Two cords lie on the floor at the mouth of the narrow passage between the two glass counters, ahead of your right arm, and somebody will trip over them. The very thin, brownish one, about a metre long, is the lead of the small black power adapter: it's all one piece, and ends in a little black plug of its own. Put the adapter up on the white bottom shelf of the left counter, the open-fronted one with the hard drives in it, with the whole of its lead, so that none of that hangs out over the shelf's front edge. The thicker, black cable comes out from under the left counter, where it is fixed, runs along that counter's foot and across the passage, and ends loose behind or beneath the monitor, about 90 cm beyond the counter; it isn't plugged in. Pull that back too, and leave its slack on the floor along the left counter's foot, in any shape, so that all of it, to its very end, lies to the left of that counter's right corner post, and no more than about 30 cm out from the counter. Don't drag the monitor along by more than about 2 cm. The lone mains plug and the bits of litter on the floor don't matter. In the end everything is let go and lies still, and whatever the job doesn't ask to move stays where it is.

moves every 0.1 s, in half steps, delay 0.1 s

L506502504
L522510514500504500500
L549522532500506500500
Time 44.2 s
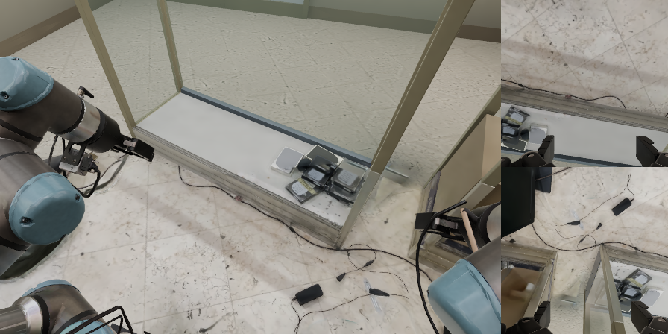C549 R588619316518587546405503532088 L429624372515588544405500532087

L585540549500512500500
L620558566500516500500
L658580577499520498500
L691604582499526498500
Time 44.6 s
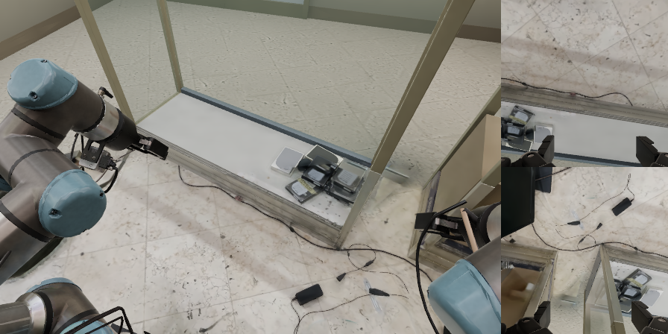C549 R588619316518587546405503532088 L438628377517588544407500536087

L722628580499530498500
L679606559499524498500
L697626551499526498500
L714648536499528498500
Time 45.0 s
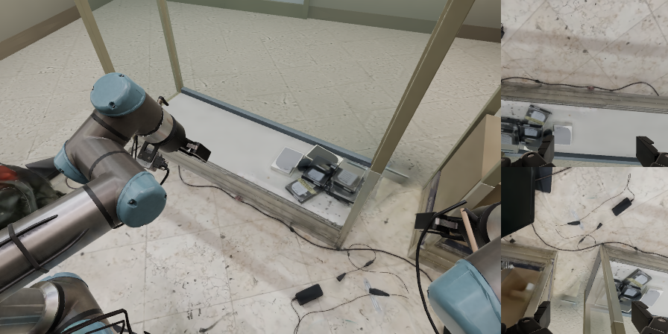C549 R588619316518587546405503532088 L462641387522588541411501546087

L672624525497524499500
L696652511497528499500
L713678492497532499500
L671648488500526500500
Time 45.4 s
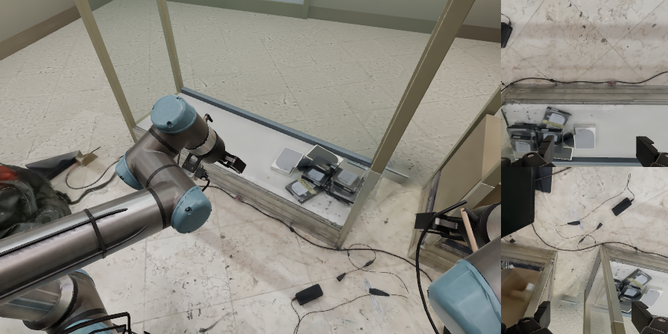C549 R588619316518587546405503532088 L485657391527588538417502555087

L689676466500530500500
L696700443499532498500
L656664448499526498500
L663690427499530498500
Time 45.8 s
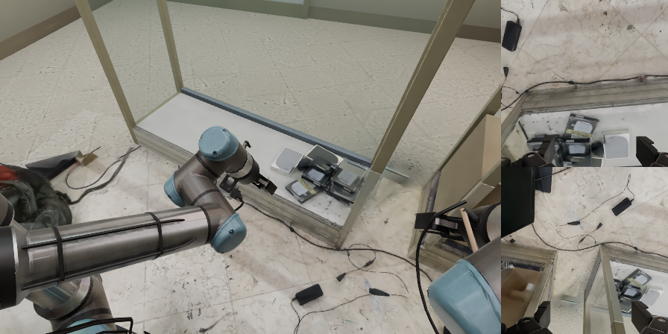C549 R588619316518587546405503532088 L508678388532588534424502565087

L660708405497532499500
L624668417498526501500
L623688396498530501500
L612700377498532501500
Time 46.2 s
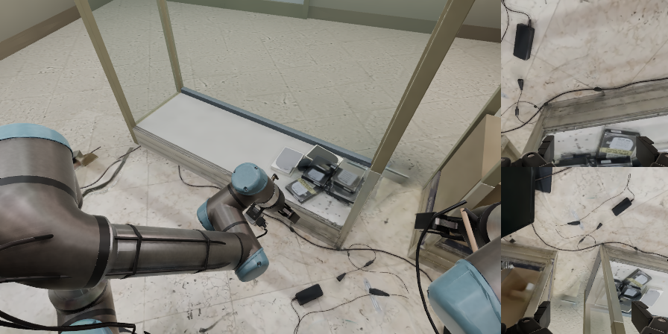C549 R588619316518587546405503532088 L527700378537588529433503574087

L586660399499526498500
L578674382499528498500
L566678372499528498500
L557688358497530499500
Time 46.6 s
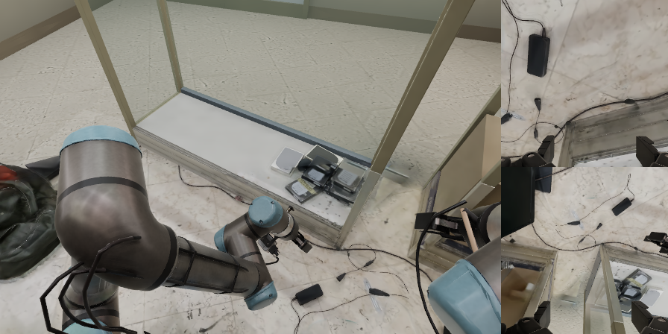C549 R588619316518587546405503532088 L538721365540588524442504581087

L543686350497532499500
L528674355498530501500
L513654366498528501500
L503630385500524500500
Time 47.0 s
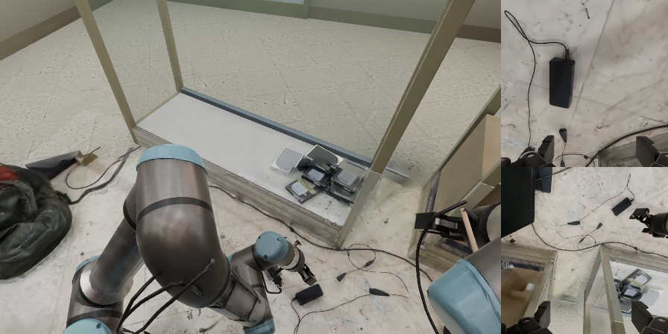C549 R588619316518587546405503532088 L545743348543588518453505588087

L496602408500518500500
L494574434500514500500
L494546458500508500500
L496528476
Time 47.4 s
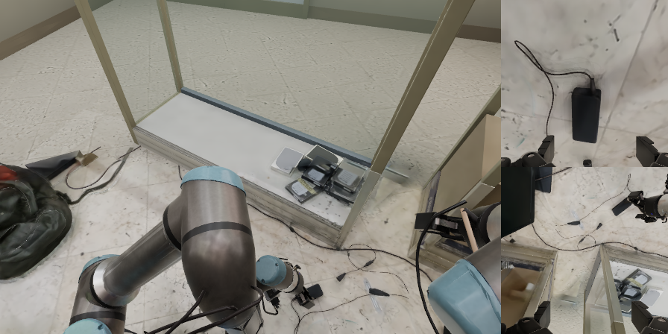C549 R588619316518587546405503532088 L545756336545588515460505592087

L497514486
L498508494
L499504496
hold
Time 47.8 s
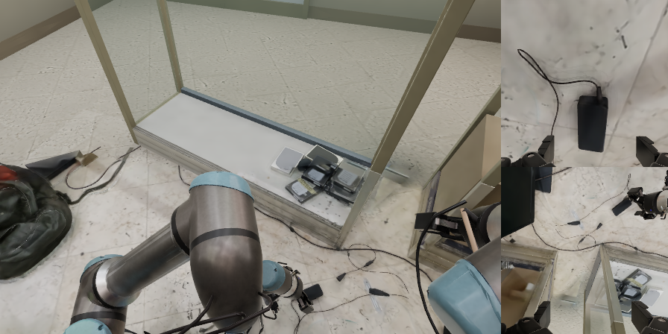C549 R588619316518587546405503532088 L544759334545588514461505592087

hold
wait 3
L505508502500500500476
L508516504500500500476
L512522504500500500476
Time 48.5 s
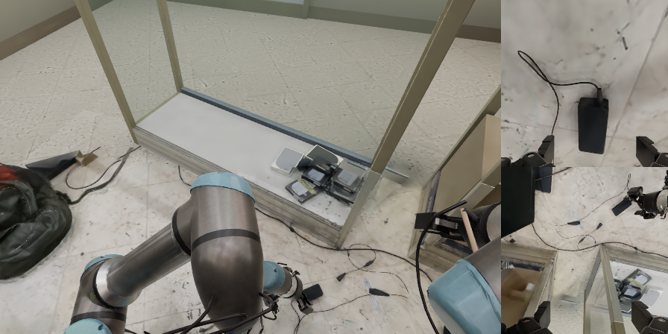C549 R588619316518587546405503532088 L544759334545588514461505592087

L515526506
L515528506500500500490
L515528506
L515530506
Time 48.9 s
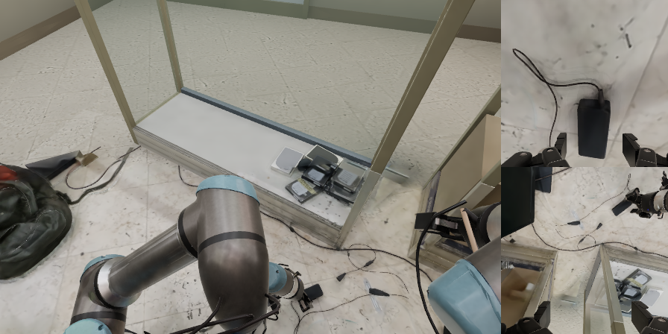C549 R588619316518587546405503532088 L546762334545588514461505592063

L516530505
L516530505
L516530505
L516530505
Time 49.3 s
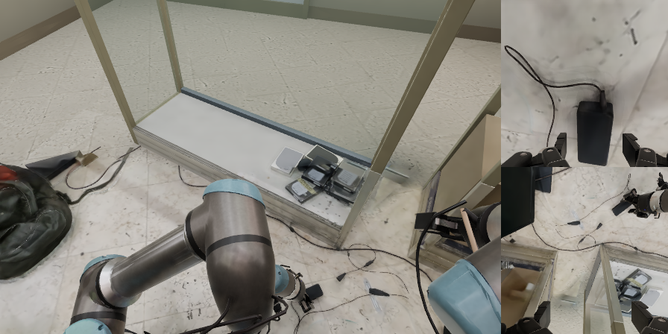C549 R588619316518587546405503532088 L547766335545588514461505592063

L516530505
L512522504
L508516504
L505508502499500498460
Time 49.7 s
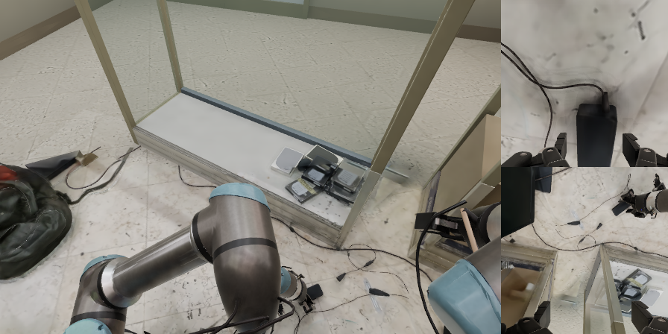C549 R588619316518587546405503532088 L549770335545588514461505592063

L503504503499500498460
L503500501499500498460
hold
L501500502500500500460
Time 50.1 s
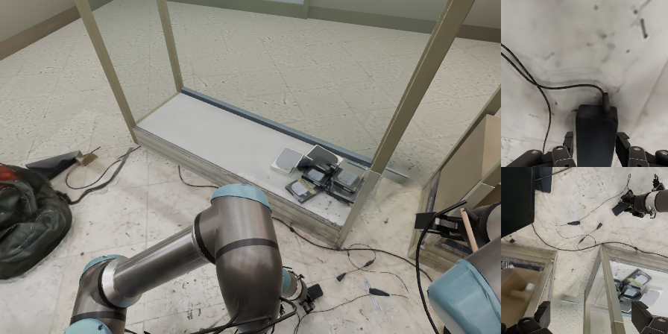C549 R588619316518587546405503532088 L549770336545588514461505592045

L501500502500500500460
L497490503500500500460
L493482504500500500460
L491474505
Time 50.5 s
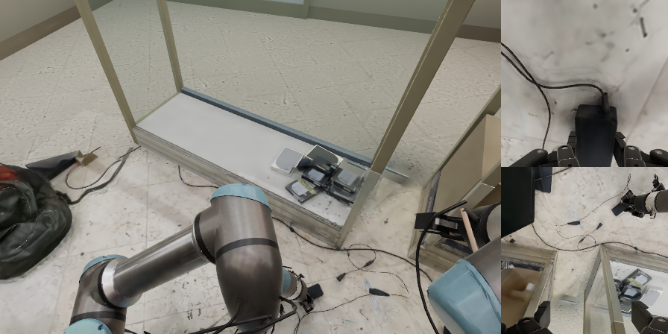C549 R588619316518587546405503532088 L549770336545588514461505592042

L489466506
L489462506
L487462506
L488460508
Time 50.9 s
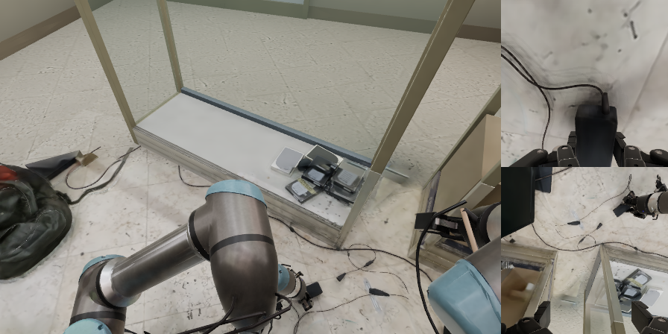C549 R588619316518587546405503532088 L548767337545588514461505592042

L488460508
L489470506
L493478504
L496486501
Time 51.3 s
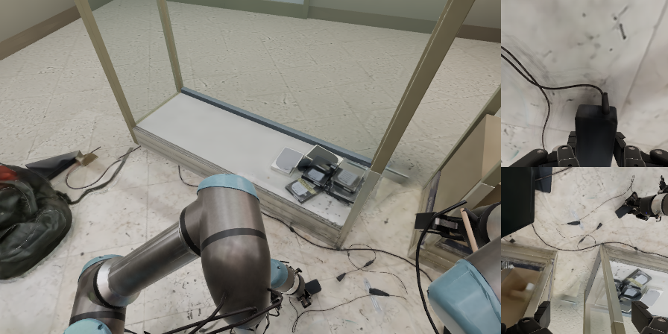C549 R588619316518587546405503532088 L547763338545588514461505592042

L498492501
L500494500
L500496500
L500496500
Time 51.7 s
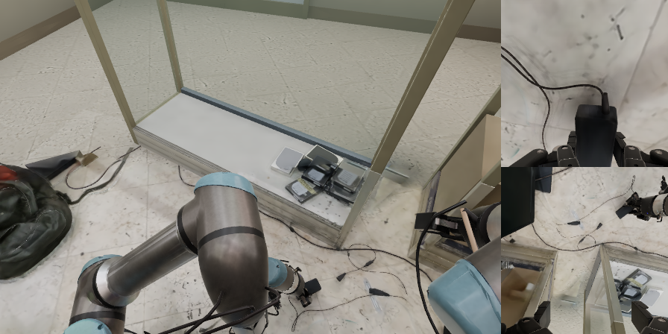C549 R588619316518587546405503532088 L546762338545588514461505592042

hold
hold
hold
L498498507
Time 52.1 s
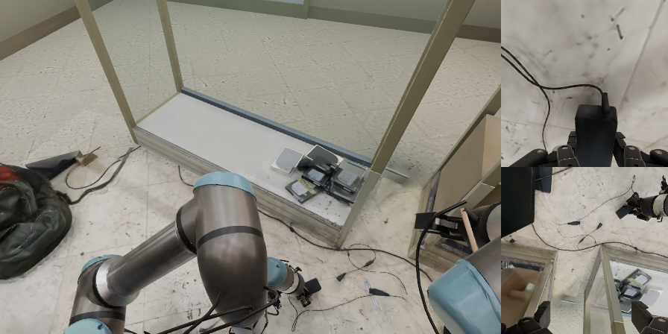C549 R588619316518587546405503532088 L546762338545588514461506592042

L496492525501498502490
L489482555501494502490
L479468592501490504490
L465452633499486504490
L447434671499484504490
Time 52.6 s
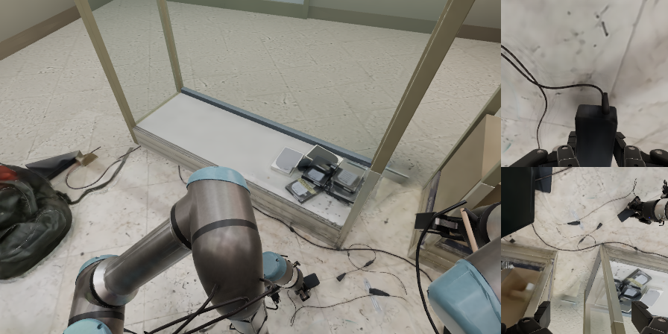C549 R588619316518587546405503532088 L545760343544589515459505591042

L423416706499480504490
L394396738499476504490
L409416690499482504490
L381400706499480504490
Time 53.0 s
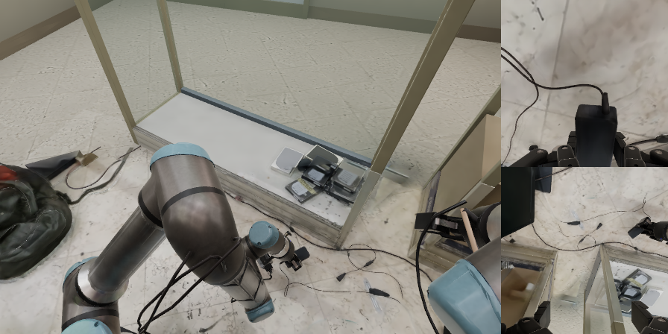C549 R588619316518587546405503532088 L537750367541589518452504588042

L345384720498476505490
L368404677497480503490
L324382696497478503490
L365410642499484503490
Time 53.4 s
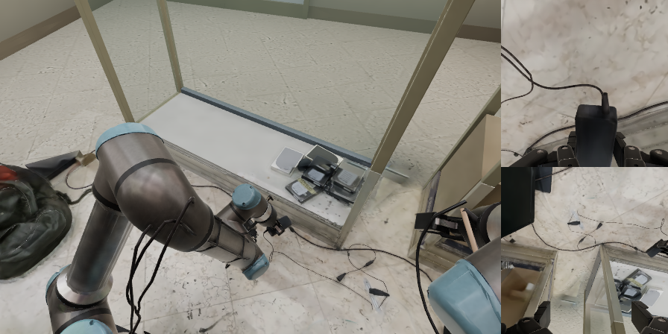C549 R588619316518587546405503532088 L521738391537590521445504583042

L313384664499480503490
L353410620499484503490
L293378641498478501490
L337404605498484501490
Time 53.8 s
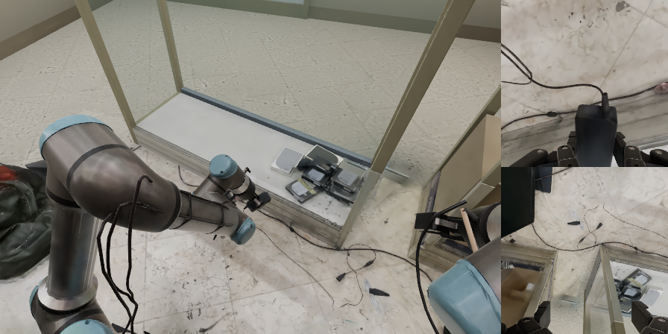C549 R588619316518587546405503532088 L502726410534591523438504579042

L272372619498478501490
L321400587500484500490
L255366593500478500490
L309394566500482500490
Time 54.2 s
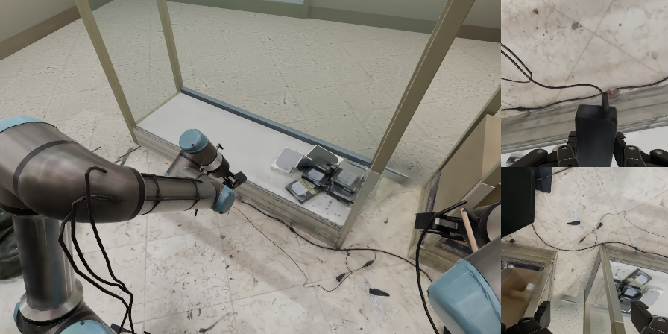C549 R588619316518587546405503532088 L478712423532591525432504573042

L244360561499478498490
L301392541499482498490
L237358529499478498490
L298390515499482498490
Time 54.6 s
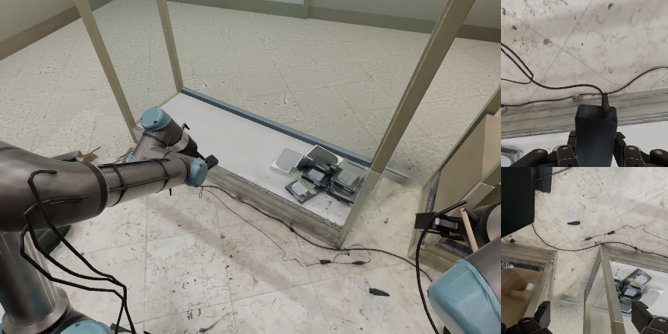C549 R588619316518587546405503532088 L451698431530591527426504567042

L240358494499478498490
L301390488499484498490
L250360461501478497490
L311392466501484497490
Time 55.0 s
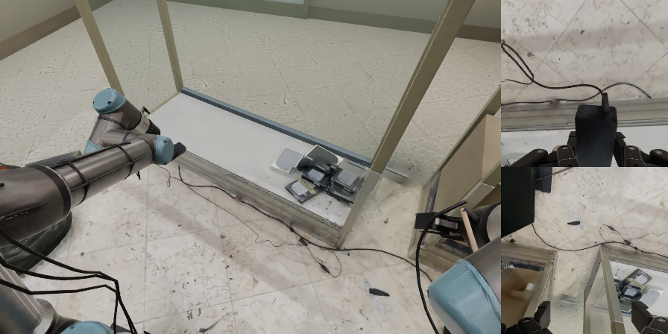C549 R588619316518587546405503532088 L423683431528591529421505561042

L266364435501478497490
L322394445501484497490
L287368410503480497490
L339400426504484499490
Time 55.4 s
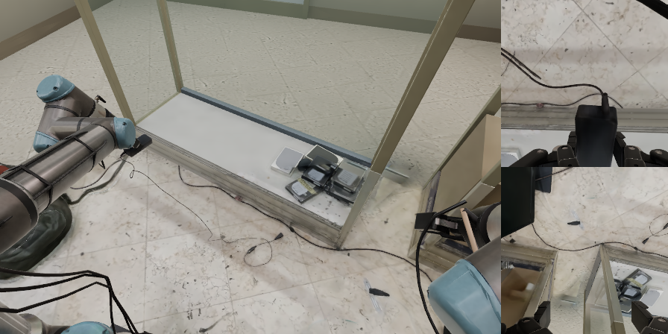C549 R588619316518587546405503532088 L397668425527591532416506554042

L310376392504480499490
L299362360504478499490
L338386380504482499490
L336376356503480497490
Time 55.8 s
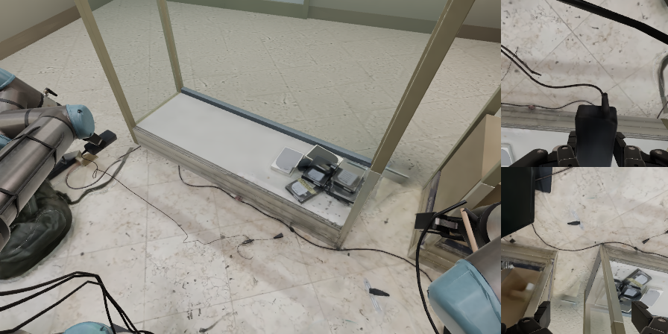C549 R588619316518587546405503532088 L374654413525590535412506548042

L349376343505478496490
L357374329506478498490
L374378325506478498490
L398392338506480498490
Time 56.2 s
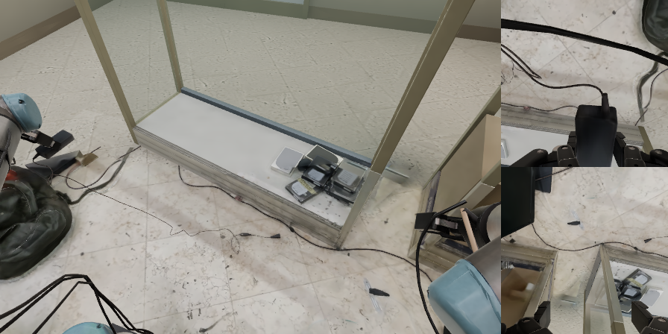C549 R588619316518587546405503532088 L355639395523589539408506540042

L424412365504484499490
L449438401504488499490
L470460436502492499490
L484478465
